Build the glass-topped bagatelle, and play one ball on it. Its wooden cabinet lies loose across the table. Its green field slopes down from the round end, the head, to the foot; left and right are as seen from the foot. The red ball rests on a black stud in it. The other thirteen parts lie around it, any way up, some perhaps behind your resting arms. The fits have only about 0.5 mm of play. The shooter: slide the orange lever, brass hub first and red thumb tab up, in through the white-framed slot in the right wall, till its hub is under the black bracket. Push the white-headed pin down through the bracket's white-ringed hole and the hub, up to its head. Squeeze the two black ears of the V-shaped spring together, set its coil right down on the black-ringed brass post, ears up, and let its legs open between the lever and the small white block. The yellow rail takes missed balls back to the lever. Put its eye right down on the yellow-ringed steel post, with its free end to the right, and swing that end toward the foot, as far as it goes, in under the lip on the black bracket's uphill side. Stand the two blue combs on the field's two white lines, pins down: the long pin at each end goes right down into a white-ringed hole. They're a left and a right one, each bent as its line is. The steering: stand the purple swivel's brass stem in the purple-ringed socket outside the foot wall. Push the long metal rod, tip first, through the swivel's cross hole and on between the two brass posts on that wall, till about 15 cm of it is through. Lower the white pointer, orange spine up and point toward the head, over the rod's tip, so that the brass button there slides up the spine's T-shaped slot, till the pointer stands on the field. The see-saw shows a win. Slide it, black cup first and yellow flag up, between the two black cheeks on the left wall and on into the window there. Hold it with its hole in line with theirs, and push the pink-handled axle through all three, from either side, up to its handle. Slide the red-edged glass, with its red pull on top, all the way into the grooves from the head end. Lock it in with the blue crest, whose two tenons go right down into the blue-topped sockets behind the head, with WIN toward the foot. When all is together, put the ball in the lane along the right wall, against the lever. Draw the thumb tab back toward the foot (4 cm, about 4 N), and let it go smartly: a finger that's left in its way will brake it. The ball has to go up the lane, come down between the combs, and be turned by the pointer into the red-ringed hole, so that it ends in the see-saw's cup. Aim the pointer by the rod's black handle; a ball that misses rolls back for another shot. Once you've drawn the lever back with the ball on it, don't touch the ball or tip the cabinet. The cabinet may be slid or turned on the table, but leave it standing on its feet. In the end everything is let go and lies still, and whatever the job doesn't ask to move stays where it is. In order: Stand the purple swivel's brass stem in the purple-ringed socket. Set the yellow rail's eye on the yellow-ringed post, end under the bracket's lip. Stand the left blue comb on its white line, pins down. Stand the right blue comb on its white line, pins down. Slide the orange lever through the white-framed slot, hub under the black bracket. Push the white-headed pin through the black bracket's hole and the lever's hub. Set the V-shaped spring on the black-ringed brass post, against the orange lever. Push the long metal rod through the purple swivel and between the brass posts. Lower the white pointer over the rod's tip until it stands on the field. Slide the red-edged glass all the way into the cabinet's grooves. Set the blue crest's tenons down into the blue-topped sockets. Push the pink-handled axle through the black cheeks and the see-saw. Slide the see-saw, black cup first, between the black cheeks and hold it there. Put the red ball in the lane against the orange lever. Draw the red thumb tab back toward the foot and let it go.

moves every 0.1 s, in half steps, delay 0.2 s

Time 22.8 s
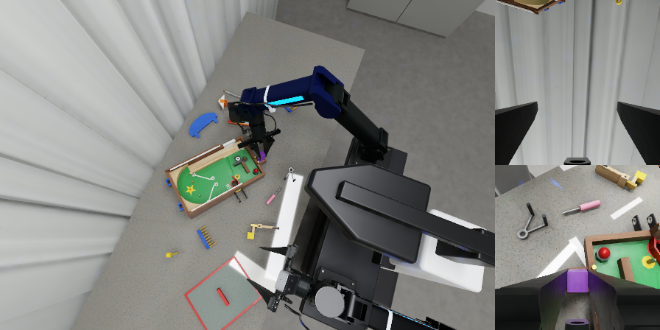C574 R515724322517580443409491459022 L506673231408508538462504408084

R505494496
R501496497
hold
hold
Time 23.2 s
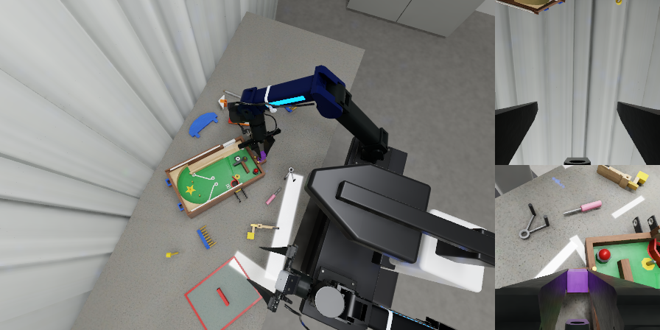C574 R515723322518581444410490458022 L506673231408508538462504408084

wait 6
R500498500505500502490
R500500500510502504490
R500502500514502507490
R500506500514502509490
R496512501509500505490
